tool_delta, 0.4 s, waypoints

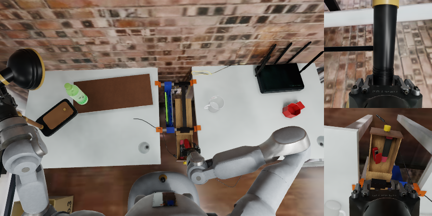R 143 1096 148, -3 87 50, -99 3 -13, 50. L -561 597 296, -54 1 84, 7 -100 6, 43. Camera 1148, 0 95 31, 100 0 0

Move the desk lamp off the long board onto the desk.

R500500500500500500501 L515465544503513501457
